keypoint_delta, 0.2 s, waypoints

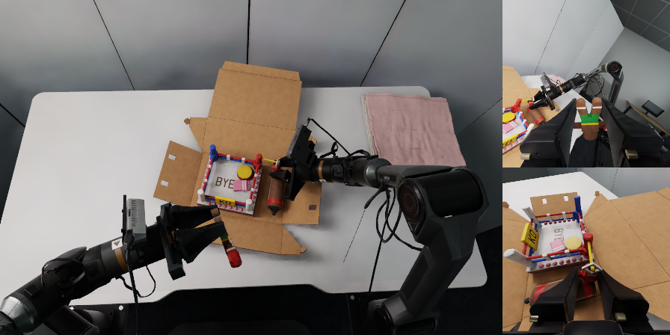R 95 803 357, -69 66 30, 39 -1 92, 31. L -44 545 149, 93 -5 36, 27 -57 -77, 41. Camera 859, 3 91 41, 100 -3 0

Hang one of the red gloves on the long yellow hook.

R494502502504500510495500490 L500500500496508510503492489
